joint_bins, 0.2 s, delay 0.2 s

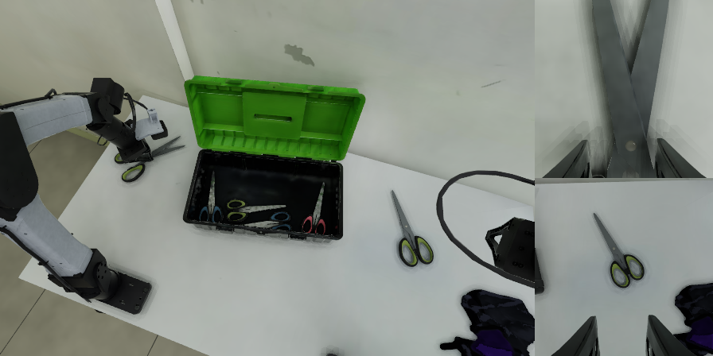R joints -14 76 98 -85 -6 -11, 268 -357 316, 47 0 -88, -1 -100 0, 31. L joints 18 108 67 -42 10 59, 347 397 21, 17 -12 -98, -65 -76 -2, 40. Camera 78 -60 718, 40 13 -91, 32 -95 0

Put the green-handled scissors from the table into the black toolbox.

128 128 128 128 128 128 80 128 128 128 128 128 128 103
